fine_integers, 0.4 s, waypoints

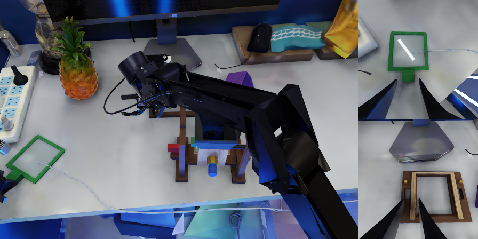R 574 -84 39, 62 -14 -77, -22 -98 0, 28. L 434 295 29, 41 -39 -83, -69 -73 0, 43. Camera 71 -12 607, 59 -15 -80, -25 -97 0
57441,-8389,3935,28663,-3221,10368,2829,43406,29469,2938,26129,-10424,7992,4341

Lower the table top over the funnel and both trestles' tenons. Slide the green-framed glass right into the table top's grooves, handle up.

58752,-8837,2368,28679,-3177,10358,2838,44124,28733,1434,26174,-10456,7990,4371
